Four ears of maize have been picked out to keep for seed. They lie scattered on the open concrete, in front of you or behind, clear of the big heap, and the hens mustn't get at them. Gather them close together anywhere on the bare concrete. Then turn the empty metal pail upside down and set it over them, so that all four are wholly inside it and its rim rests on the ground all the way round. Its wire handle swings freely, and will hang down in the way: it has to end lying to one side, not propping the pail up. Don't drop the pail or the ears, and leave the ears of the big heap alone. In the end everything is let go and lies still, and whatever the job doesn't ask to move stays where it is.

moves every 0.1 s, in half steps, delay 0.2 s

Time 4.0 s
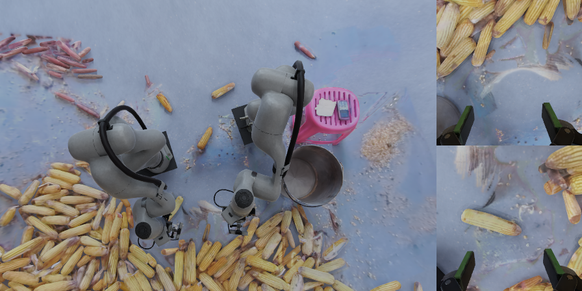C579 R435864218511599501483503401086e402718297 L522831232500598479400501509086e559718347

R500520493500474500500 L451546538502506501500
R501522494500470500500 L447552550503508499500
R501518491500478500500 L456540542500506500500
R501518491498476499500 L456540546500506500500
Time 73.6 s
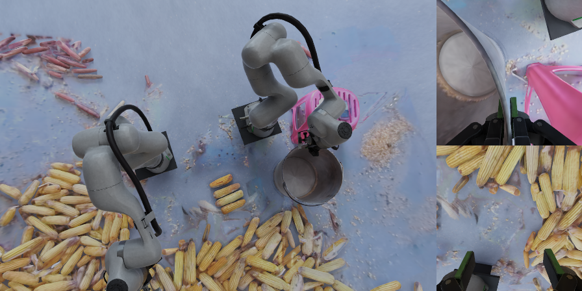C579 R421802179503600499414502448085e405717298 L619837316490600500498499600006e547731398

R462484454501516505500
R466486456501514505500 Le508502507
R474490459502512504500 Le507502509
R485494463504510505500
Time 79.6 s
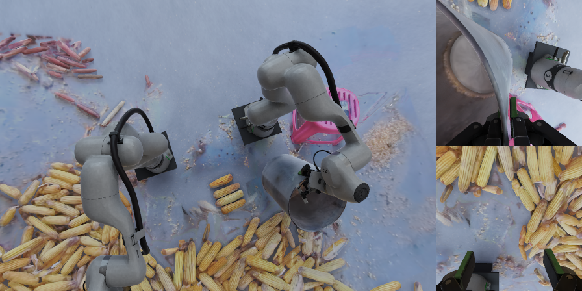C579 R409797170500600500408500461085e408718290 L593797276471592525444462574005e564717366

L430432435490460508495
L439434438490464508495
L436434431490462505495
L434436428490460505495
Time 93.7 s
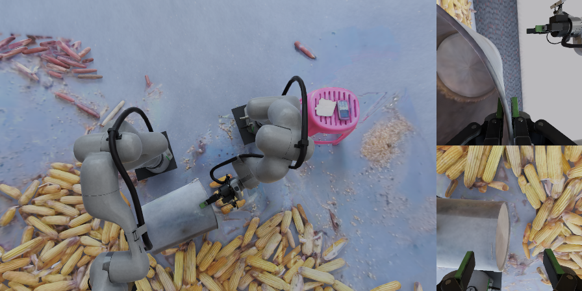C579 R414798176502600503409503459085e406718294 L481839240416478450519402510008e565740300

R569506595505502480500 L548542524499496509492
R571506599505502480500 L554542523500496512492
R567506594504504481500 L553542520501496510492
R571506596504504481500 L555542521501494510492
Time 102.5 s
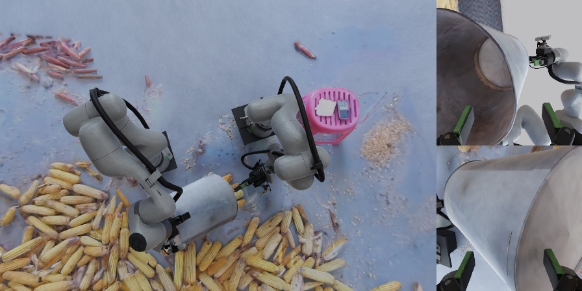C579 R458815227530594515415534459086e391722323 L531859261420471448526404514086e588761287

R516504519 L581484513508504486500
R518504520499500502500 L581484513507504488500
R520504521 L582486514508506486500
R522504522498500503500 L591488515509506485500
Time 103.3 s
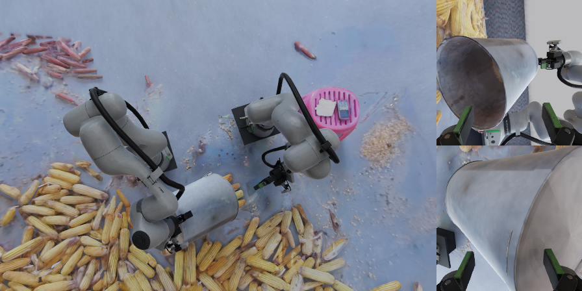C579 R461814228529595514416532457086e392722324 L554857262415487448511401507086e593748297

R518506520 L580492511507506488500
R518506520499502506500 L584490511507506488500
R519506519499502506500 L586492512508508486500
R521506520498502508500 L595494513509508485500
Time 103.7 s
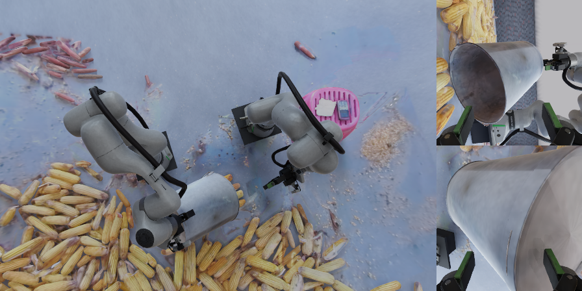C579 R463814229527595514415530457086e392722325 L567856262414497449502400503086e594743303

R517506517497500505500 L582496512507508488500
R517508517499500506500 L583494513507506488500
R516508516498500508500 L587496515508508486500
R517508517498502508500 L596498515509508485500
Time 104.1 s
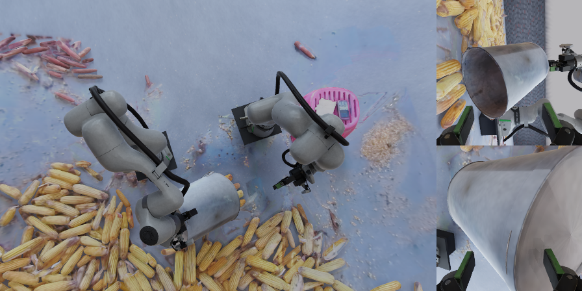C579 R465813230526596513415529456086e392722325 L578854262413504451495400501086e596741306

R514508515498502508500 L581498516510508487500
R514510515498502508500 L584496515510506487500
R512510514498500508500 L587498517510508487500
R512510514498500508500 L596498518511508486500
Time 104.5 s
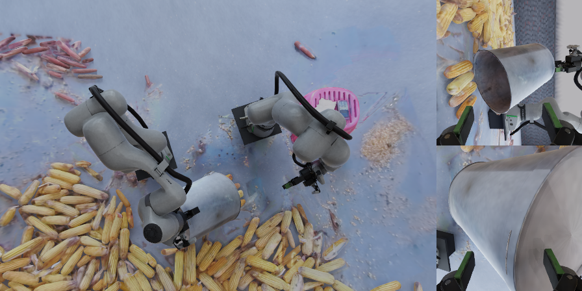C579 R468812232525596511414527456086e392722325 L590853262413512453487401498086e597739309

R510510515499500509500 L583498517510508487500
R508510514499500509500 L586498516510508487500
R509510512499502509500 L587500517511508486500
R509510512499502509500 L596500518512508484500
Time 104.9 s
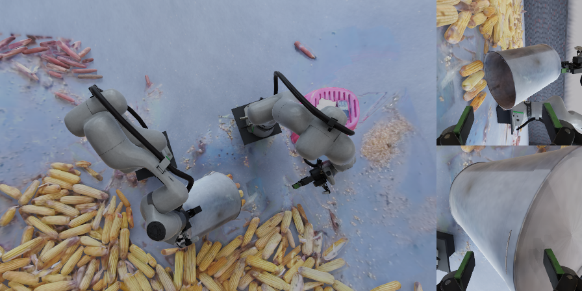C579 R469812233524597511414526456086e392722326 L602852262413520454479402496086e599739311

R507512511499502509500 L582502519510508487500
R505512510499500509500 L585502521512508488500
R504512509499500509500 L589504523512508488500
R504512509499500509500 L599506522514508485500
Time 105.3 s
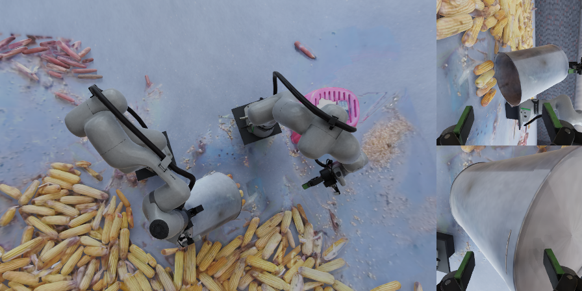C579 R471812233522597510414524456086e392722326 L616850262415530457470405493086e601738313

R502512508499502509500 L584510523512508488500
R500512507500502507500 L580514522512508488500
R499512506500502507500 L573518523512508491500
R497512505500502507500 L568522522512508491500
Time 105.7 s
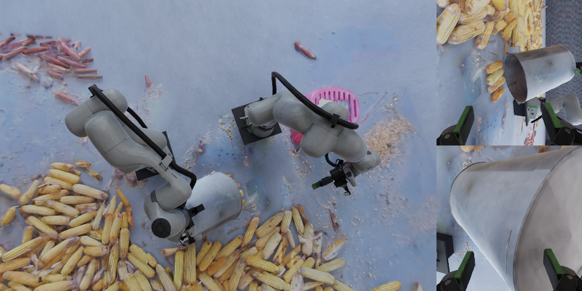C579 R472812234522597509414524456086e392722326 L626848263417537458463407492086e602739313

R497512505500500507500 L563522524513508494500
R497512505500500507500 L554522523512508496500
R497512505500500507500 L539522524511508497500e529524494
R497512505500500507500 L535520523510506499500e526522495
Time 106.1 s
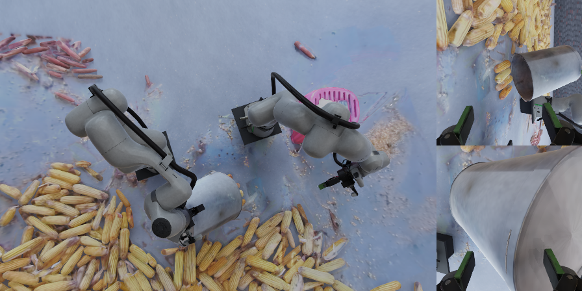C579 R472812234522597509413523456086e392722326 L635848263419543460458410490086e604740313

R497512505500500507500 L531520523509506501500
R497512505500500507500 L529518522509506501500
R497512505500502507500 L527520521509506501500
R497512505500502507500 L525520520509506501500
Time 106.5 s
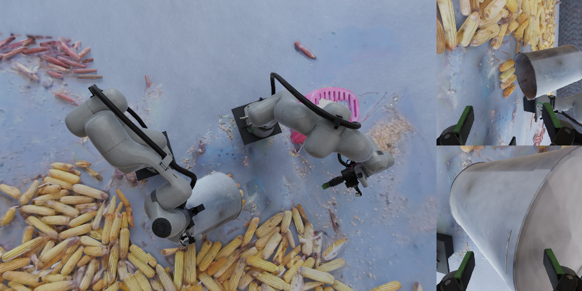C579 R472812234522597509413523456086e392722326 L638848263420545461456411489086e606740313

R497512505500502507500 L525520520509506501500
R497512505500500507500 L520520521509506501500
R497512505501500505500 L514520523508506502500
R497512505501500505500 L510520522508506502500
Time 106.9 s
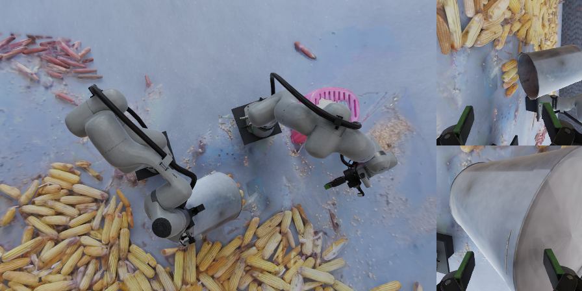C579 R472812234521597509413523456086e392722326 L641848263420546461454412489086e606741313

R497512505501500505500 L508522521507506504500
R497512505501500505500 L507522523507506504500
R497512505501500505500 L507522523507504504500
R497512505501500505500 L506518517507504504500
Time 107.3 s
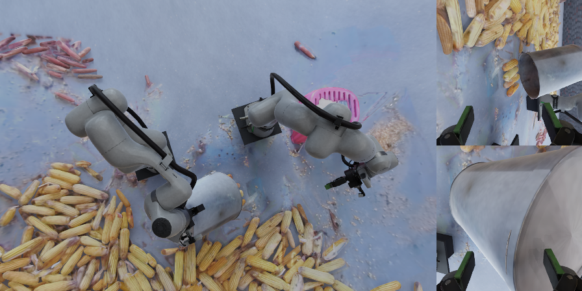C579 R472812234521597509413523456086e392722326 L642848263420547462454412488086e607742313

R497512505501500505500 L503510511504504505500
R497512505501500505500 L500500504
R497512505501500505500 L497496501
R497512505501500505500 L498494499
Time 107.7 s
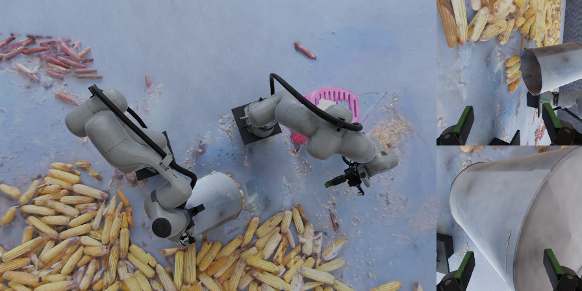C579 R472812234521597509413523456086e392722326 L643851266419547465455412486086e609744312

R497512505501500505500 L498494499
R497512505501500505500 L498496499
R497512505501500505500 L497496501
R497512505501500505500
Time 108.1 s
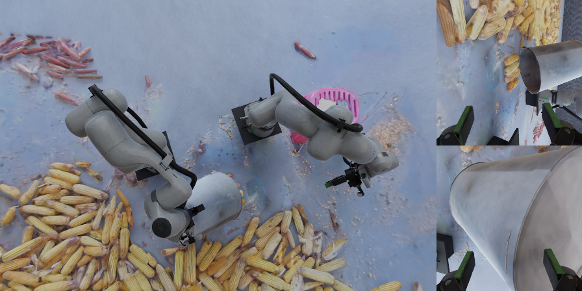C579 R472812234521597509413523456086e393722326 L643851265418546466456411487086e609744312

R497512505501500505500
R516512512498500511500 L502494504498498499500
R535512519493500515500 L505492508498496499500
R559512531489500522500 L511486513498494499500
R575514538489500526500 L515482518500492500500
R581516539490500529500 L519476523500492500500
R582518538490500529500 L521472524498490499500
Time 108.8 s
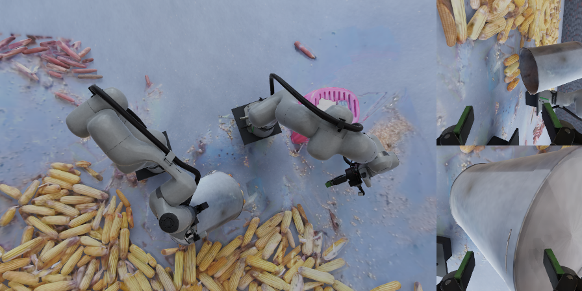C579 R478811237516599505412517455086e394722326 L644850267419546465456411486086e610744313

R580522534489502531500 L523468528498490499500
R576524532489502531500 L525466529498488499500
R576528529490502532500 L525464532500488500500
R576526529490502532500 L526464534500486500500
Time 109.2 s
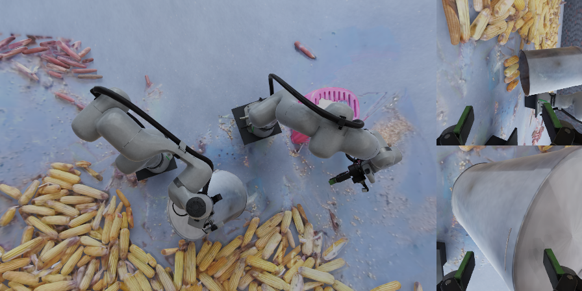C579 R491812245505600499412503453086e400720322 L648847270420546461456411484086e610743315

R576520525489504531500 L524464533500488500500
R577516523489504531500 L524466531498488499500
R572516520486504531500 L521468527498488499500
R571518517486504531500 L518472525498490499500
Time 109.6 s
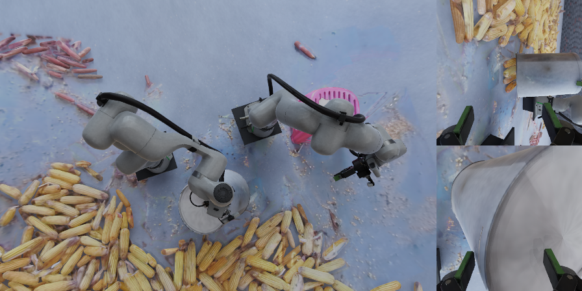C579 R505817253491599493412489453086e412718314 L653842276423546456457411481086e611741318

R571520517486504531500 L513474522498490499500
R570522516486504531500 L510478518500492500500
R569524513486504531500 L506480513500494500500
R567526510486504531500 L504484512
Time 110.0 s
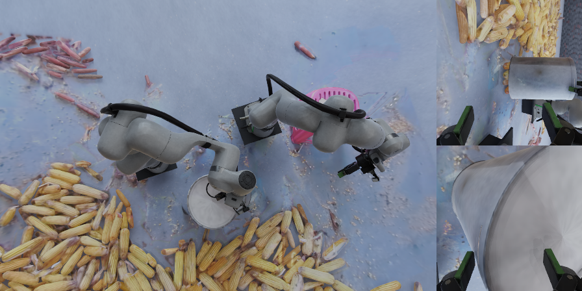C579 R515821258481598488414478454086e422718306 L656840278425547453458412480086e611740320

R555522502488504528500 L500488507
R544518496487504525500 L500490504
R532512489489504522500 L498492503
R522506483488504521500 L497492501
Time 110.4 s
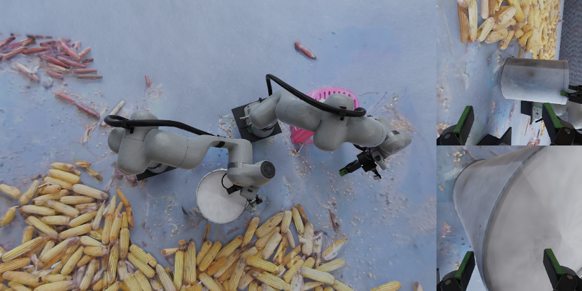C579 R526826264471595485417468455086e434720297 L657839280425546453458412479086e612740321

R519502481486504520500 L497492501
R517502480484504519500 L497492501
R516502481485504517500 L497492501
R517504483485504517500 L496494502
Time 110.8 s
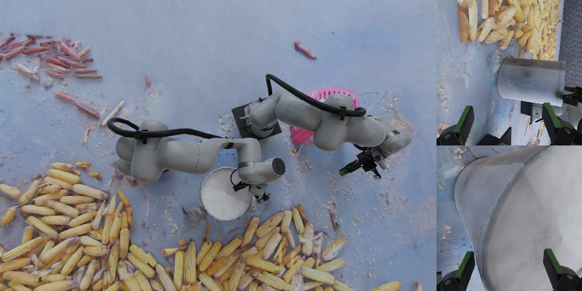C579 R531829266465592483419461456086e444725290 L657838280425546452458412479086e611739321

R520508486485504517500 L495498501
R522512490487504518500 L495500501
R523514493488502516500 L496502500
R527516493487502513500 L497504498
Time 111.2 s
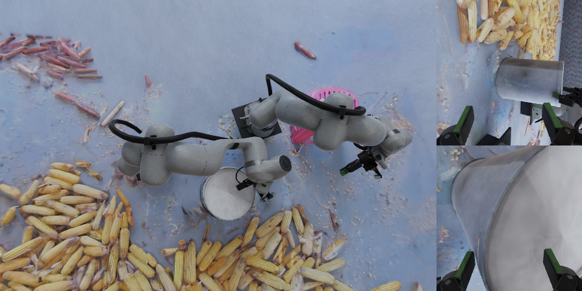C579 R533831267460590480421456457086e449728288 L657837280425546452458411479086e611739322

R528514491487502513500
R536516494488504512500
R532516493490504508500
R528514491491504504500 L504502500
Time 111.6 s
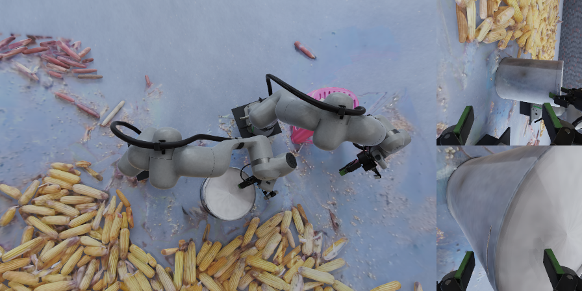C579 R535833268454586478425449458086e455731286 L656838280425546452459411479086e611739322

R523514488493502500500 L504502500
R521514489493502500500 L503502499
R530498492494502499500
R540482499494502499500
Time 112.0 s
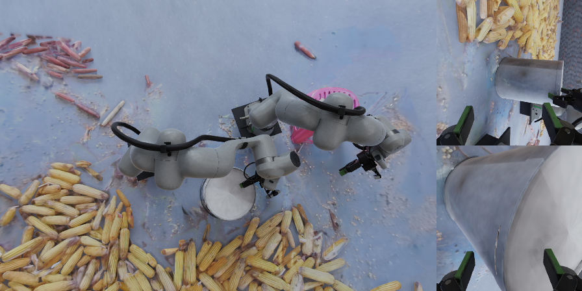C579 R536833269452585477426447459086e458734285 L657838280425546452459411479086e611739322

R546460502494502499500
R541440501494502499500
R527416493495502497500
R514400488497502493500
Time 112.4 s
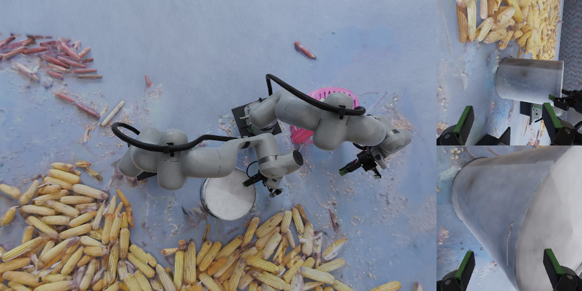C579 R542830271454586478425449458086e459735285 L657838280425546452458412479086e611739322

R502404485500502493500
R474404477502502492500
R449406469503502490500
R429408460504502489500
